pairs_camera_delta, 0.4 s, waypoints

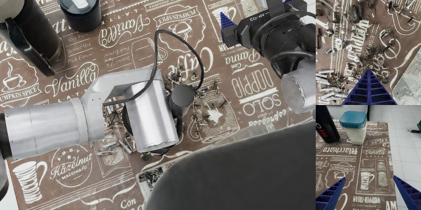R 182 -205 822, -31 -64 71, 92 -39 5, 103. L -24 67 887, 1 20 98, 62 77 -16, 3. Camera 896, 0 -19 -98

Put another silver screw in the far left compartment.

L: position x=+1 y=-5 z=-29 rotation rx=+0.0 ry=+0.0 rz=+0.1 grip=-3
